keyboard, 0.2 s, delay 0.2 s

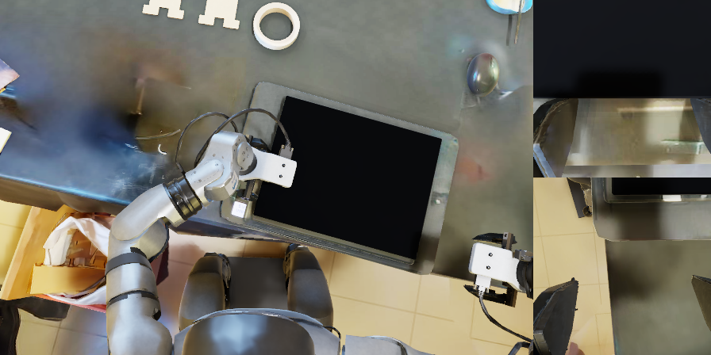R 399 757 -51, -30 95 6, 25 2 97, 79. L 20 833 116, 32 94 -10, -26 -1 -96, 80. Camera 868, 4 99 13, 100 -4 0

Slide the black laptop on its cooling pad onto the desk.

R> r1 L> d16 r1 q1
